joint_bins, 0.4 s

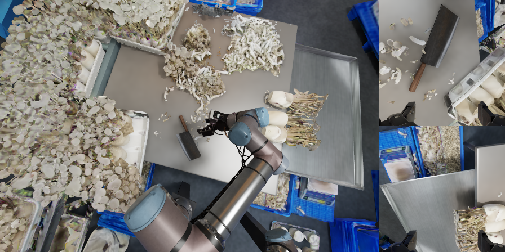R joints 45 -128 110 -94 -70 -41, 370 -358 428, 49 -1 -87, 0 100 -1, 87. L joints 65 -77 93 -71 -61 -99, 491 372 220, -26 66 -71, -83 22 51, 87. Camera 334 371 1026, 16 8 -98, 38 -92 -1

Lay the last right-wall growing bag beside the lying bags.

128 128 128 128 128 128 254 147 99 168 135 138 75 254
